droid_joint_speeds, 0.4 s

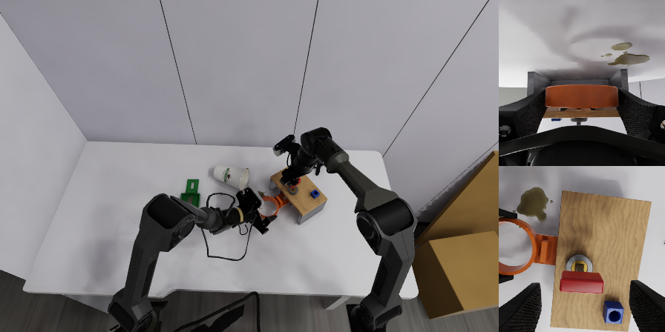R joints 23 108 -94 -2 68 -18, 392 -140 177, 16 6 -99, 64 -76 6, 67. L joints -39 124 -52 27 -38 -9, 342 -49 52, 45 -72 -52, 85 52 2, 82. Camera -116 30 977, 56 -2 -83, -2 -100 1

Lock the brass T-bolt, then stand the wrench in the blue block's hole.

[0.00, 0.00, 0.00, 0.00, 0.00, 0.00, 0.32, 0.00, 0.00, 0.00, 0.00, -0.01, 0.01, 0.59]
